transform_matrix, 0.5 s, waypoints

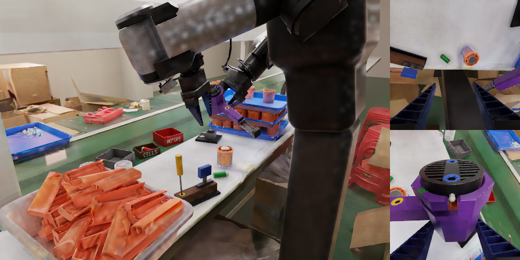R 350 -107 172, 42 60 -68, 90 -32 28, 68. L 261 109 193, -15 -20 -97, 22 -96 17, 69. Camera -192 761 439, 57 -75 -34, -80 -60 -1
right matrix: 0.053 0.905 0.422 0.350 0.737 -0.321 0.595 -0.107 0.674 0.280 -0.684 0.172; gripper: 0.068
left matrix: 0.965 0.219 -0.148 0.261 0.187 -0.961 -0.205 0.109 -0.187 0.170 -0.968 0.193; gripper: 0.069

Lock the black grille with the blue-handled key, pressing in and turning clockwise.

right matrix: 0.053 0.905 0.422 0.350 0.737 -0.321 0.595 -0.107 0.674 0.279 -0.684 0.172; gripper: 0.026
left matrix: 0.936 -0.276 -0.220 0.202 -0.267 -0.961 0.072 0.210 -0.232 -0.009 -0.973 0.133; gripper: 0.060
